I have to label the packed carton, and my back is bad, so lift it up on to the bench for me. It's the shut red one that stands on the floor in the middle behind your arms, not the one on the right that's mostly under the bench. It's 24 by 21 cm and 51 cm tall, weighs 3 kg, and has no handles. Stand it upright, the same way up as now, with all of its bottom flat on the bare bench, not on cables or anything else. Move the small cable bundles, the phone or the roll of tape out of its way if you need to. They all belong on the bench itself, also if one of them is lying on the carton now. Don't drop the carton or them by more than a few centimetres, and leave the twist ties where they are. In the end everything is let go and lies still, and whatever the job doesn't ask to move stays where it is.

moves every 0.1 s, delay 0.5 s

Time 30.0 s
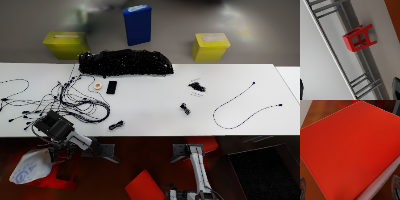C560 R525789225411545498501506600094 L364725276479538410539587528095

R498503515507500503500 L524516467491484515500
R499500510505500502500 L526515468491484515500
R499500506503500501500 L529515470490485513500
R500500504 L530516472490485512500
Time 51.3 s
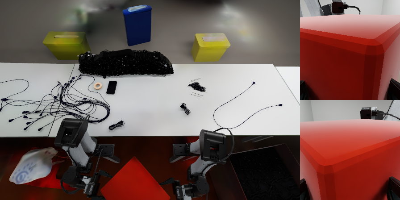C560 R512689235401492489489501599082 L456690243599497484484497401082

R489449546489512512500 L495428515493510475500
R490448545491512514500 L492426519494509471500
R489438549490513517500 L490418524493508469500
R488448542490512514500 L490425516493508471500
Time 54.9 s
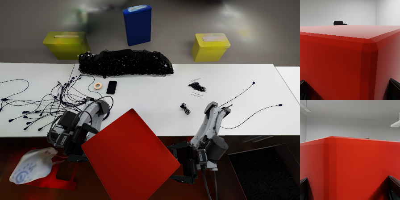C560 R512618266407462496498494600082 L457620278596485476476504403082

R519471559483512499500 L512448543488501474506
R521474560483511499500 L514450541488502473500
R526476566483511498500 L518451547489502472500
R522474560483511500500 L516450542488501472500
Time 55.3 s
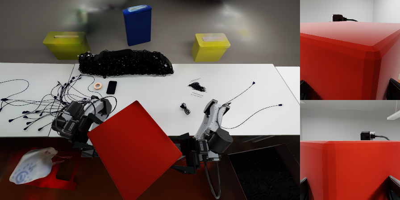C560 R514618272405469498500495600082 L459619285596490473473501404082

R523475561483510500500 L517451538488500472500
R524477561484508500500 L518451535488500471500
R527479566484507499500 L521452538489500471500
R523479560485508499500 L518452531489499471500
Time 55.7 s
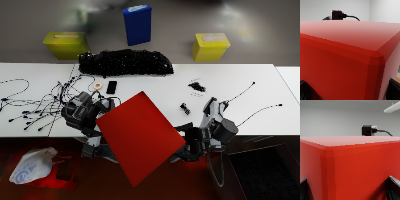C560 R519617283403477501503493600082 L464619299594491468468500405081

R521479560485506500500 L518452528490498470500
R520480559485504500500 L518452525491498470500
R521483565485503499500 L520452528490498470500
R517484557486504499500 L517453521492498471500
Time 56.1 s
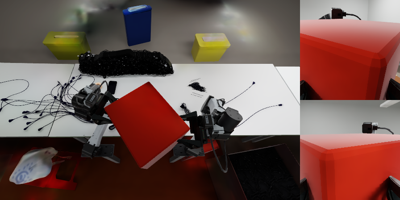C560 R524617294402482503504495600082 L470620311594491466466499406081

R513485555486503499500 L515454518492497471500
R509486554486501498500 L512454515493497472500
R506488553487501497500 L511455513494497473500
R501489555487501497500 L509455515495496474500
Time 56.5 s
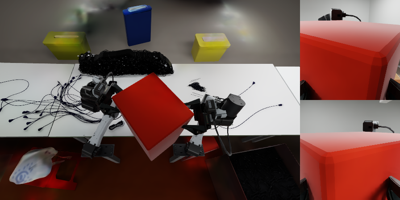C560 R529616307401486501502494600082 L475620323594487467467499406081

R496489554488500497500 L507455513496496474506
R494488546488500497500 L506456506497497475500
R489489542489500497500 L505456506498497476500
R483489537491499496500 L503456503500496477500
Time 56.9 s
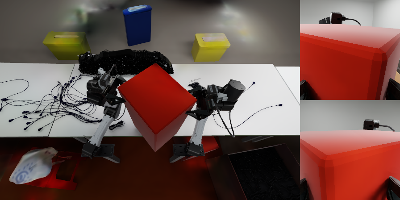C560 R534615321401489497497493600082 L479619334594482471470499405080

R480488530492499496500 L502456497501497478500
R476490525493498496500 L501458496504497479500
R472491521495497496500 L502461496506497480500
R470491519496497497500 L503463496506498482500
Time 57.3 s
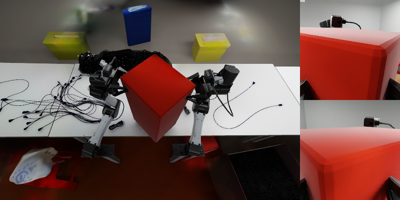C560 R535616336401490491491494599082 L479619346595480477476497403080

R475497511495500497500 L506475494505500488500
R480501504496503496500 L510485491505503492500
R484505498497503496500 L514491488504504495500
R486502496496502497500 L516486486502504493500
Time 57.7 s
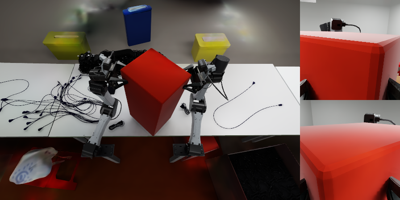C560 R534620351402491484484496599082 L478619358597480484483495402080

R489504497496501498500 L514492490501504495514
R491505498497501498500 L513497493501504497500
R493506499 L512502496500504499495
R497506501 L512505497499505501492
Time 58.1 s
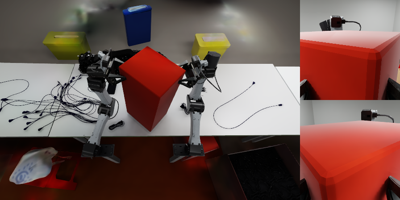C560 R531625362402491482483498598082 L474622366598486488488499401079

R499506502 L512507498499505501492
R499506501 L512508498498505502493
R500505500500500500514 L513510498498505502495
R501504500 L513512499497505503495
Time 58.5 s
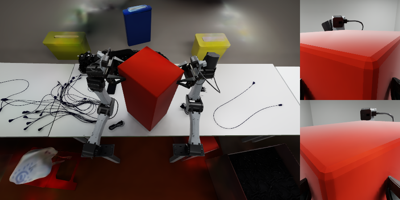C560 R530625362402491484484500599081 L473623367598486489489501401092

R502502496501499500493 L513514500497505504500
R502498492502499501492 L513516501497505504500
R502497491502499501493 L514515499498506504506
R502497491502498501500 L515514497498506503500
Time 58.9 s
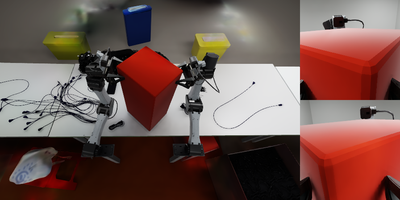C560 R529627363402492485484502599083 L472623368599487489489501401085

R502496490504498501500 L516513497498506503500
R502496490503498501500 L516513496498506503500
R502496490503498501500 L516513495499506503500
R501496490503497501500 L516513494500507503500
